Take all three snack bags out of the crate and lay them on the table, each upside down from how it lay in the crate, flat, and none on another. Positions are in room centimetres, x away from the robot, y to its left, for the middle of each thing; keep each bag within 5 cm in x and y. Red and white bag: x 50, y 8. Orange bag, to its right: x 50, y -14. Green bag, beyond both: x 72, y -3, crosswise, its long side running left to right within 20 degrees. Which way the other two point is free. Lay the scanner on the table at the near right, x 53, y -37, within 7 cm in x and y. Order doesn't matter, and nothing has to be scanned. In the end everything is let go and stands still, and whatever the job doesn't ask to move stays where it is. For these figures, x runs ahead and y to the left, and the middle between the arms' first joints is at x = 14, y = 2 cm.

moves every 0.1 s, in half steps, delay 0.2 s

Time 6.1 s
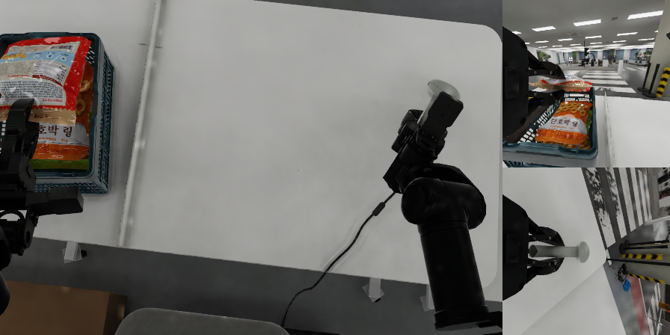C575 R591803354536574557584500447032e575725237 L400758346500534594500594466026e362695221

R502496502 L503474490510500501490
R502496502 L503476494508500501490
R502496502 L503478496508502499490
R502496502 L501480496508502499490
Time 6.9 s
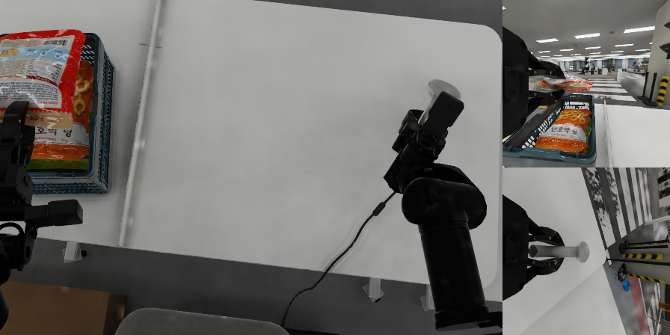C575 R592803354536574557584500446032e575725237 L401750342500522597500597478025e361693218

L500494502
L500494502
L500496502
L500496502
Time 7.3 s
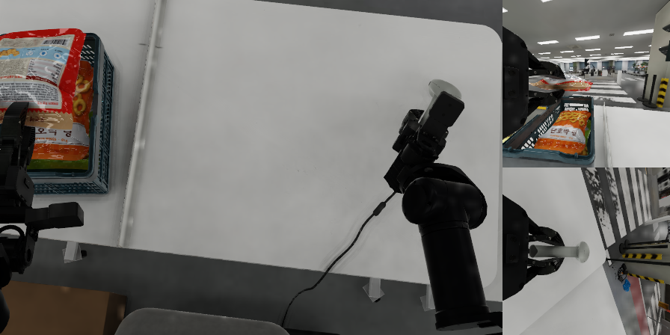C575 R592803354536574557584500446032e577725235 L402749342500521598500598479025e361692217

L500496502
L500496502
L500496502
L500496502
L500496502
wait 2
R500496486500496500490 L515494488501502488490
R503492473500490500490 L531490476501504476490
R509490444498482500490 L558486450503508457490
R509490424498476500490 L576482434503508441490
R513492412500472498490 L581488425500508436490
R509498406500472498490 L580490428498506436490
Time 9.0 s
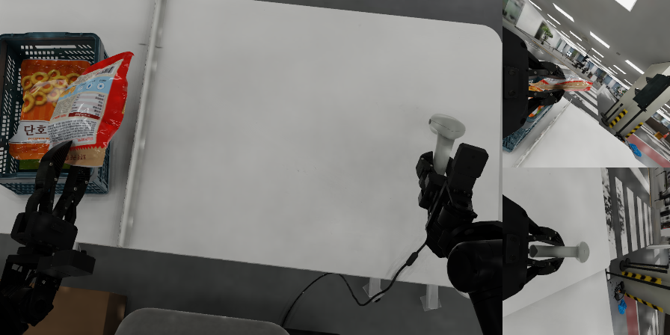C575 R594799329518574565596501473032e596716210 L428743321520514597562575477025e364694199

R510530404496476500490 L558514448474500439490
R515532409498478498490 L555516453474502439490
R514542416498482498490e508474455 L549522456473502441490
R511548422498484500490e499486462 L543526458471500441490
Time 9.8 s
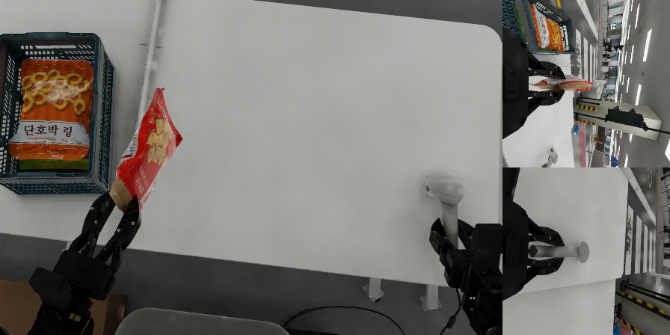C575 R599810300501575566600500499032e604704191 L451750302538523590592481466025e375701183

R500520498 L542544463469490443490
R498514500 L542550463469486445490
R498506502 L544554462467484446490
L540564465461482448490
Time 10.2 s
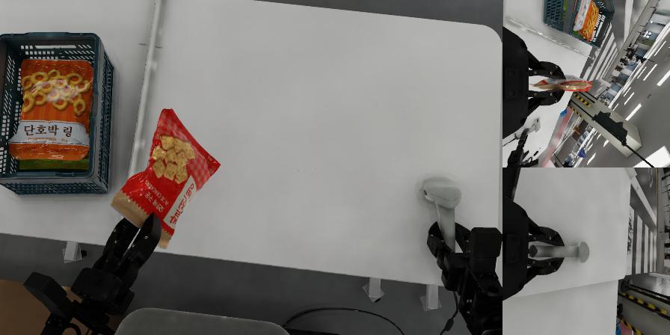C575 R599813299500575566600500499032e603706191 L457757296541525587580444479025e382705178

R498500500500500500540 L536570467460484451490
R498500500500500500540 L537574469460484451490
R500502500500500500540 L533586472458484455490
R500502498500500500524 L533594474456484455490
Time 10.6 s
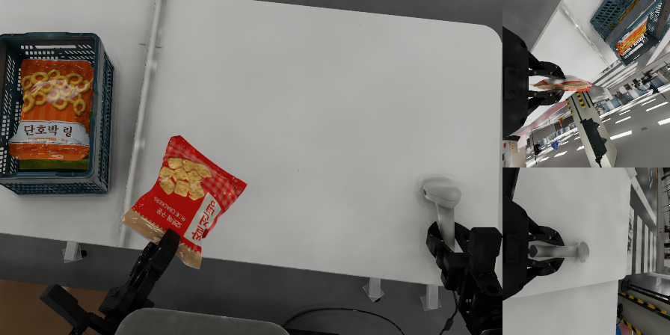C575 R599814300500575567600500499052e603706192 L465772289541535584549414512025e392710173

R500502498500500500510 L522588485468486468490
R500504496 L515578494480490482490
R500504496 L512570501487494490490
R498504496 L511562505491496493490
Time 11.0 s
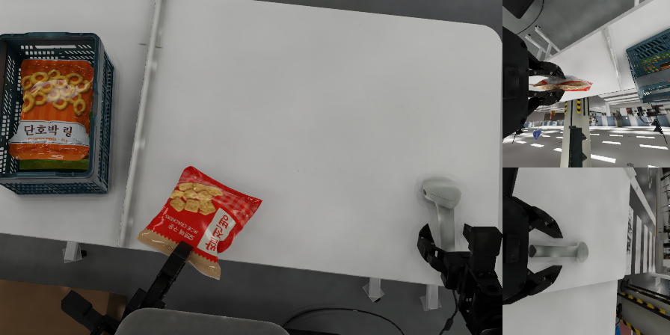C575 R599813300500574567600500499075e603706192 L470790286542545579526411537025e399715173

R498504496 L507546507
R500504496 L505532507
R499504494 L504516503
R497504494 L504506500
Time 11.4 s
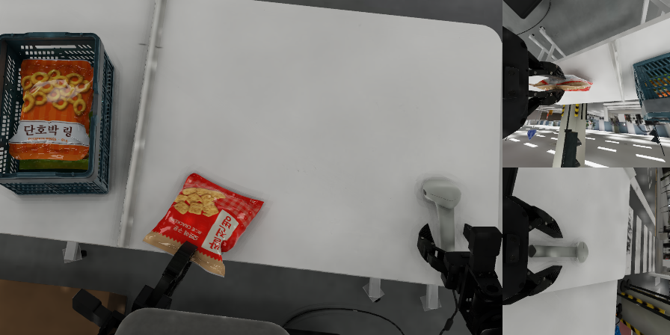C575 R599813300500574567600500499075e603706192 L470799288542547578523412541025e403720176

R500504496 L505508495498500500533
R500504496 L505512493498500500533
R500504496 L501524492498500500540
R498504496 L499536492500500500536
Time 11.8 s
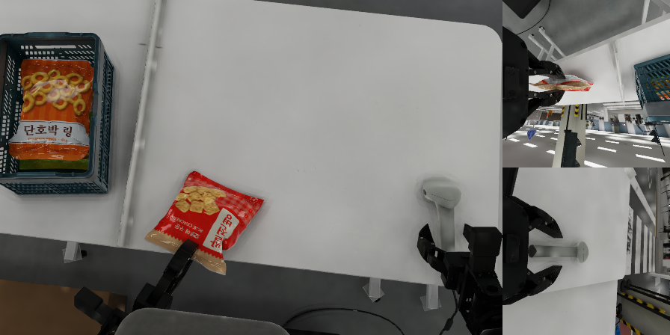C575 R599813300500574567600500500075e603706192 L471800288542547578523412541035e404721177

R498504496 L499526494500502500524
R500504496 L501512494498502500514e493502509
R500504496 L502502498500500498505
R500504496 L504502498
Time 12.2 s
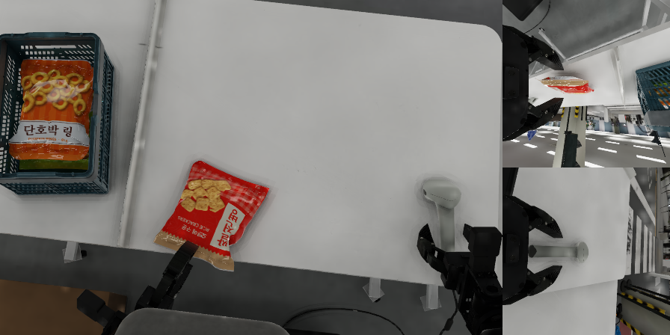C575 R599813300500574567600500499075e603706192 L470805287542547578523412541076e405722178

R498502496 L501504496
R498502496 L501504496
R500502498 L501502496
L501502496
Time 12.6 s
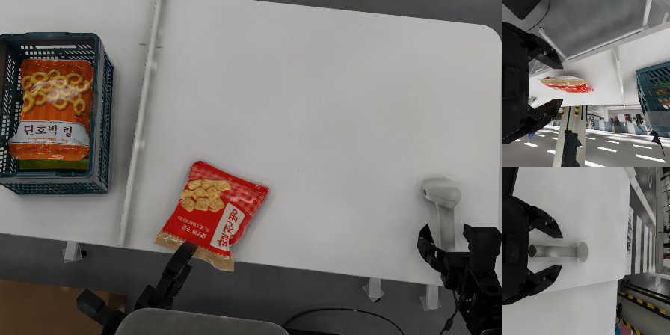C575 R599814300501574567600500499075e603706191 L471805287542546578522411541079e404722178

L501502496
L501502496
L501502496
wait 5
R499490494 L493500491
R499478488 L488500481
R500452482 L477490461498500502500
R499432476 L469478447500502504500
R499420478502500500507 L472442449502510518515
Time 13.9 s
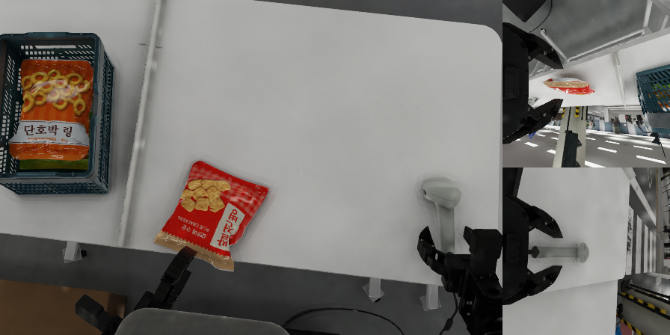C575 R598811298500575567600500499075e604703190 L469805284543547577522412541079e402720176

R498418480502500500507 L475412457502514530515
R506414483512500499510 L471394494505522542513
R512410484520500498508 L462402517507532554508
R519420477526502499510 L452410552513536557500
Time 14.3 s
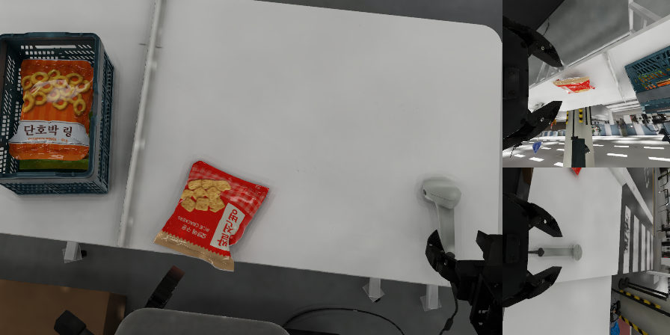C575 R599794295501572569600501498080e610689186 L464793274540554574540417538089e393709171

R524418483532504500507e466490420 L450424565513538557500
R524442485524506499507 L445434577513540559500
R519458494518504500505 L446436585515540559500
R508476501510500499500 L445444589517542556500
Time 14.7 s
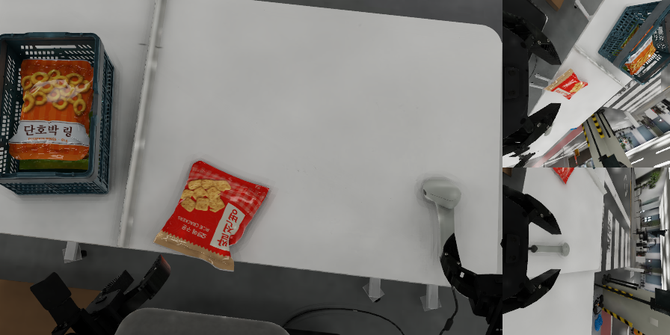C575 R603777292503557582600500496092e608683174 L452777284532568566582446516094e373699186

R506494497 L443450592517544556500
L435458597517544556500
L433462597517546552500
L427474594514550551500
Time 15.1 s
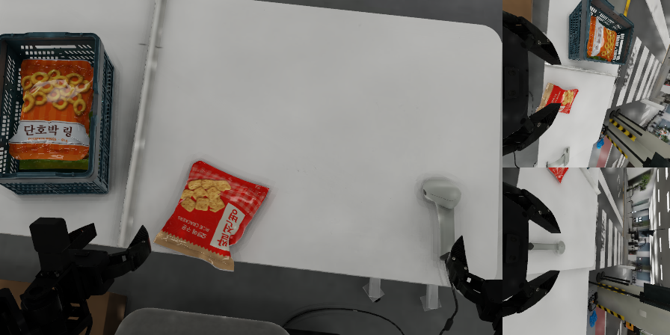C575 R604774292503553585600500496094e606683170 L442770297525573563597478487094e361690207

L424484590512552549500
L420492586506552550500
L420496583502552548500
L423496580496552547500
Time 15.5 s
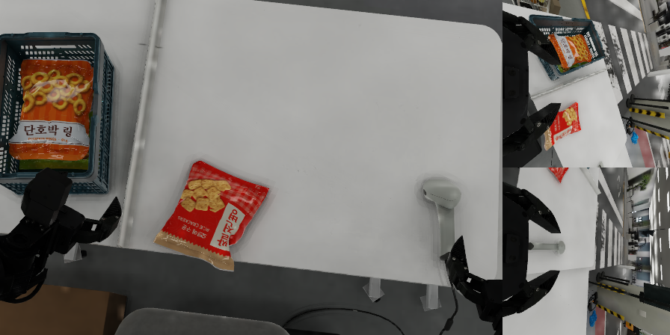C575 R604773292504553585600500496094e606683170 L427767315522578559583516447094e357671230

L424500574490550548500
L426502572488552548500
L427510563486552546500
L433518559483550544500
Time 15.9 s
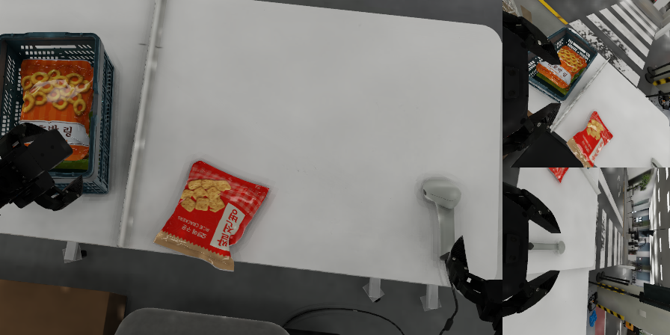C575 R604773292504553585600500496094e606683170 L414768328517587547552532421094e362656248

L434522554479550543500
L448520539484538532500
L459516529491524521500
L477512511493512511500
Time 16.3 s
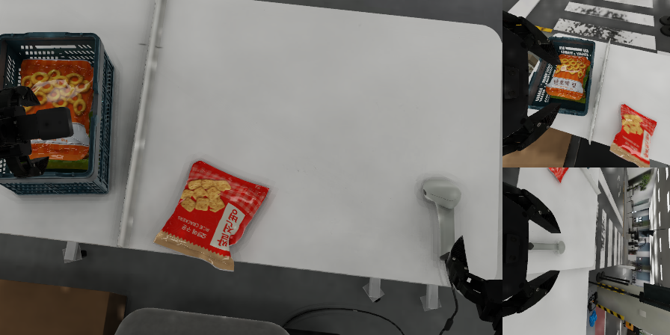C575 R604773292504553585600500496094e606683170 L401771340503595530506530405094e375645266

L491502507
L498500502
hold
hold
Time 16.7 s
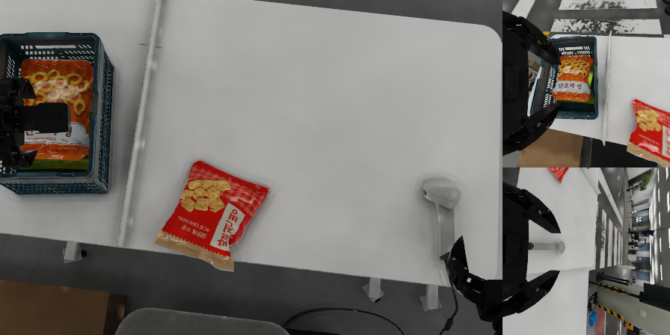C575 R604773292504553585600500496094e606683170 L399773341500596527500527404094e379645270

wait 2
L500516500494500501500
L502534498486500500500
L504556500478500499500
L502568502474500499500
L502564502476500501500
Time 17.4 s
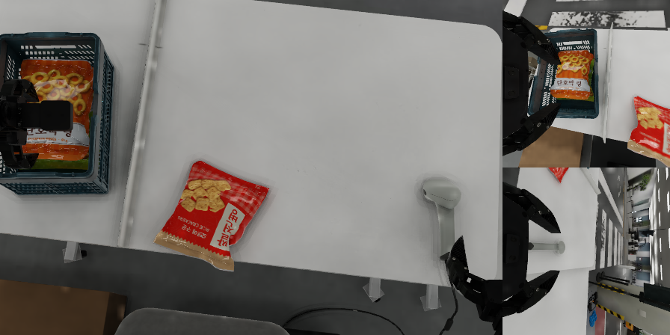C575 R604773292504553585600500496094e606683170 L399778340500598520500520402094e382648273

L502566500480498500500
L504570500482498500500
L501560496486500500500
L500542498
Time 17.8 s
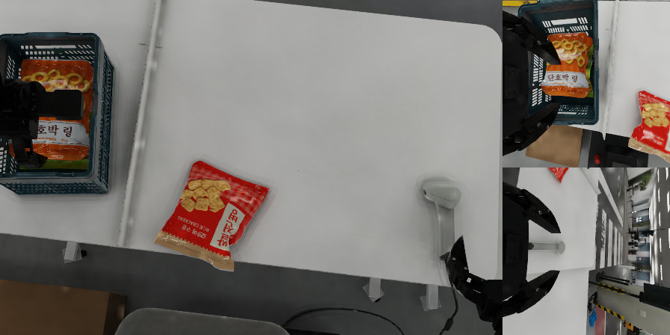C575 R604773292504553585600500496094e606683170 L399793340500600501500501400094e391660282

L498530498
L502526498502500500500
L504526501506500499500
L505518509514500500500
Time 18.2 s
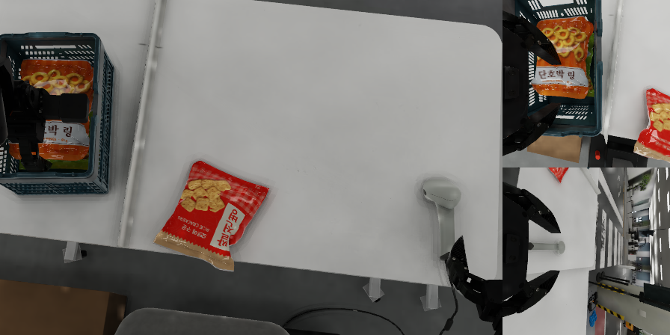C575 R604773292504553585600500496094e606683170 L399799339500600499500499400094e394667284

L504512516520500500500
L504510514520500500500
L500510514520498500500
L499510512522500499500
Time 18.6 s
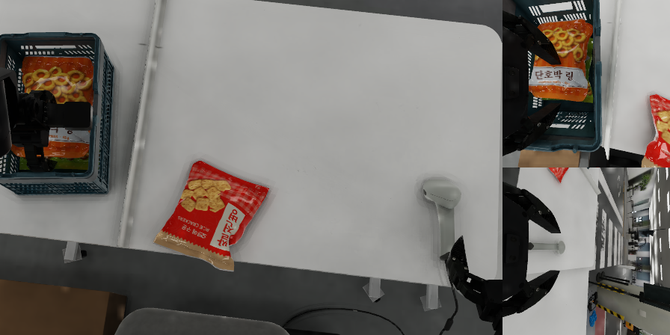C575 R604773292504553585600500496094e606683170 L400803343500599513500513401094e393668283

L500510514522500499500
L499510512520500500500
L500512514522500499500
L501498510520500500500
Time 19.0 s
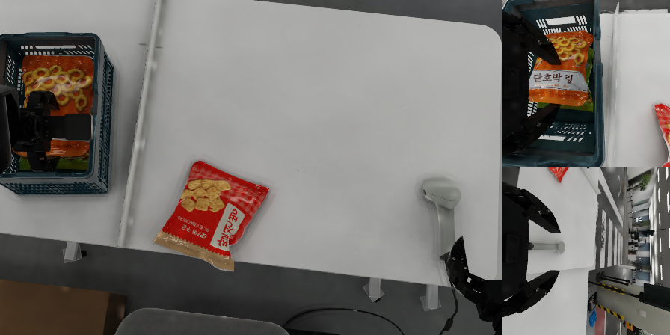C575 R604773292504553585600500496094e606683170 L399804347500596527500527404094e390668281

L503482506518500500500
L503460508518500500500e469478480
L501448508518500500500e465472476
L506442513522498497500
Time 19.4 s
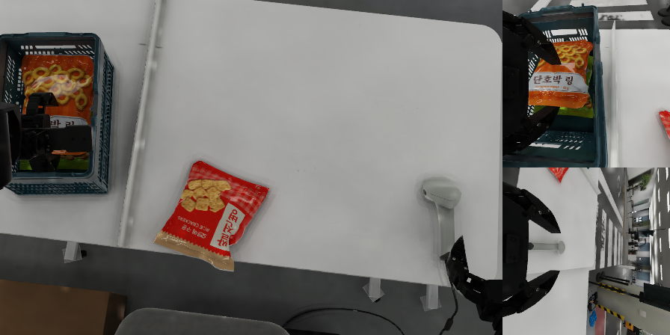C575 R604773292504553585600500496094e606683170 L399802349500591541500541409094e387668279

L508442517526500499500
L502448516528500501500
L502448518530500498500
L502456516530500498500
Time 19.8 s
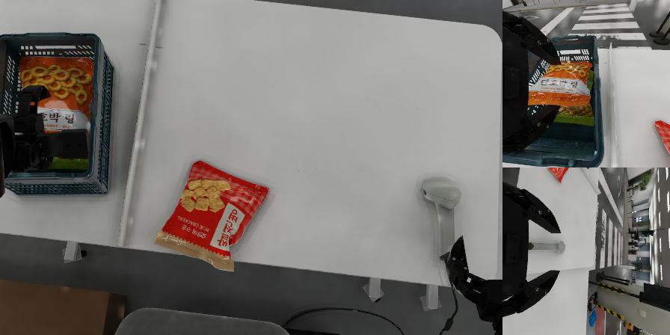C575 R604773292504553585600500496094e606683170 L399791353499582557500557418094e381663275

L500462516530500500500
L503480508524500499478
L502494502520500500478
L501512496512500501460
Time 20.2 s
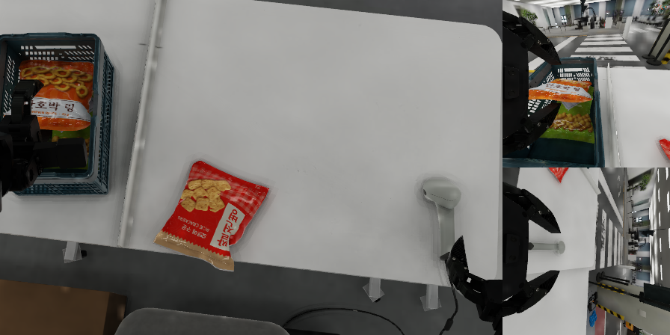C575 R604773292504553585600500496094e606683170 L399782357500567575500575433093e377664271

L503528490506500499467
L501520496502500500460
L502506500500500500460
L502496504502500498460
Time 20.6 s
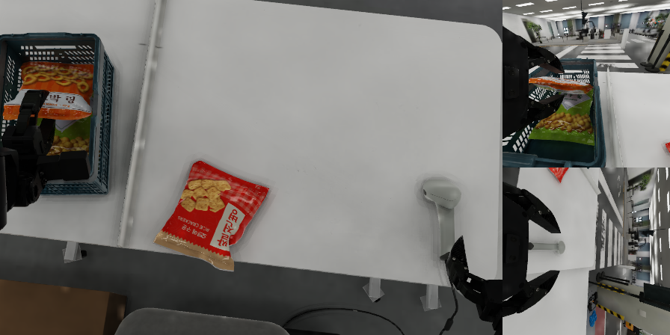C575 R604773292504553585600500496094e606683170 L399786355500562578500578438050e377668271

L502496504502500498462
L500496504502500500467
L501496506502500500467
L501494506502500500467
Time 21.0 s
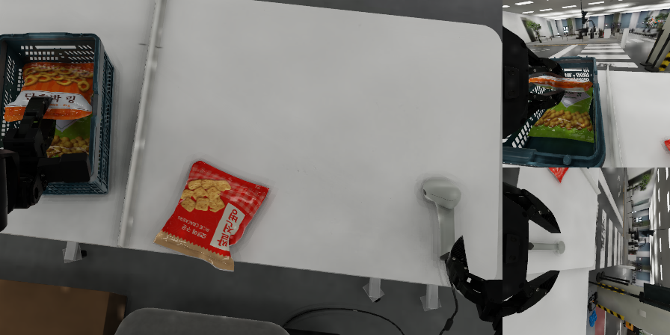C575 R604773292504553585600500496094e606683170 L399786355500562578500578438035e377668271

L500480500
L499464494504500500490
L502438484512500501490
L503420473516500500490
L508408465524500499490
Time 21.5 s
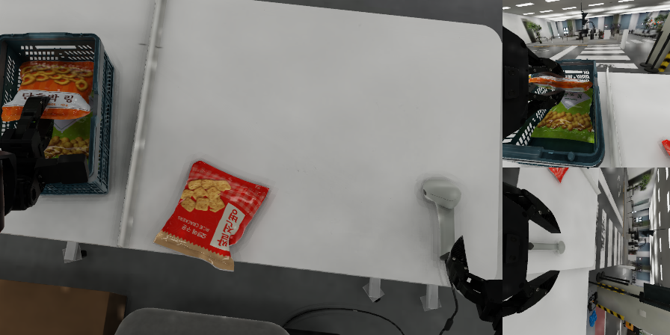C575 R604773292504553585600500496094e606683170 L399780353500559581499581441035e374665267

L507402461530500498490
L511412456532500498490
L511418462534500498490
L512430464534500498490
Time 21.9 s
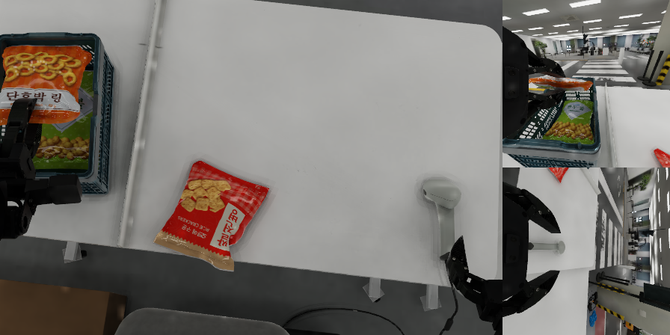C575 R604773292504553585600500496094e606683170 L400761346500541591499591459034e367662258

L510436465534500498490e481526462
L507468477518500500490e489518477
L503492492
L504494501
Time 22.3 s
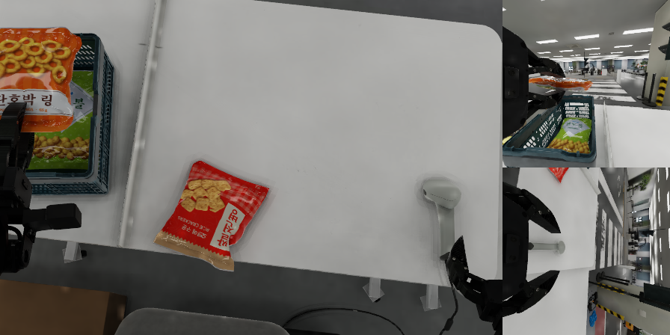C575 R604773292504553585600500496094e606683170 L401750340500522598499598478034e363665251

L502494502
L502494502
L502496502
L502496502
L500494502
L500494502
L502496502
hold
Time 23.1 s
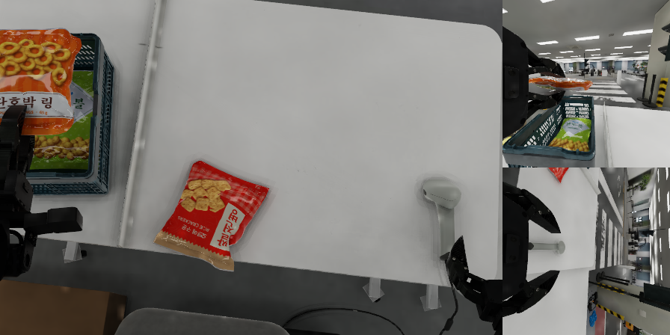C575 R604773292504553585600500496094e606683170 L401749340500521598500598479034e362665250

L502496502
L502494504
L502494502
L518490496502504488490
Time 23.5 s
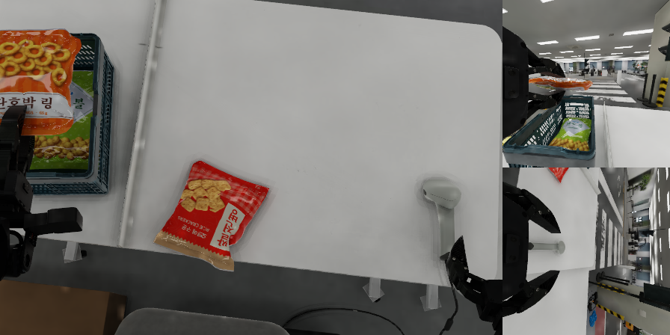C575 R604773292504553585600500496094e606683170 L401749340500522598500598478034e362665249

L533486490501508478490
L556486477499512460490
L577480468501516443490
L586480463499516440490
L584484463497514440490
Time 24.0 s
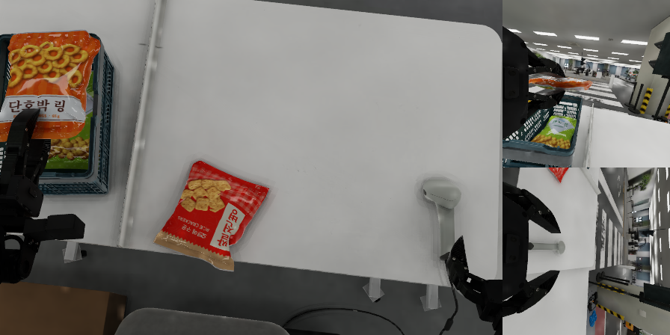C575 R604773292504553585600500496094e606683170 L414746336515519597525594478034e360667244

L592488462492512438490
L600494459486512439490
L606498459481512442490
L605504457473510445490
